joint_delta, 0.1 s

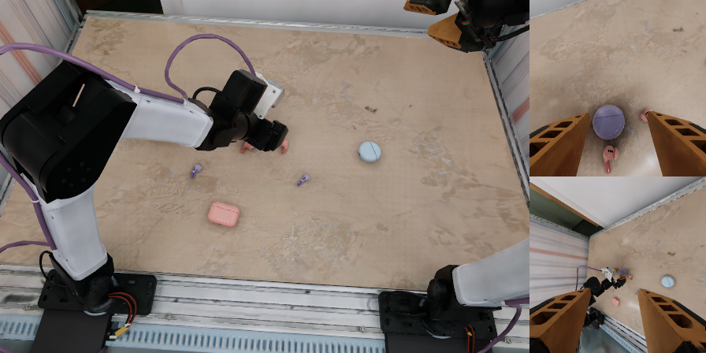R joints 2 87 106 -69 -34 24, 352 -199 361, 51 56 -65, 1 -76 -65, 59. L joints -38 108 56 6 -4 -6, 375 29 51, 59 -36 -72, -52 -85 0, 66. Camera -125 8 716, 48 1 -87, 6 -100 2

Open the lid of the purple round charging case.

R500500500500500500501 L509508500493486470501
